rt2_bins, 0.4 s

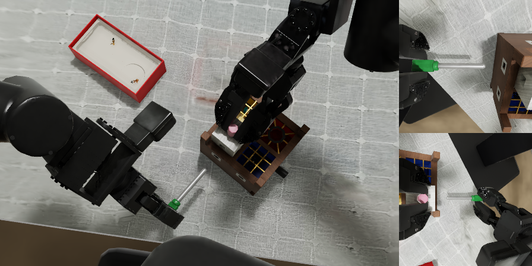R 360 9 160, -48 31 -82, 54 84 1, 16. L 211 106 75, -19 -43 -88, -48 -74 47, 20. Camera 154 39 867, 26 4 -97, 14 -99 0

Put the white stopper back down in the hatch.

0 129 129 127 129 127 128 255 128 128 128 128 128 128 255
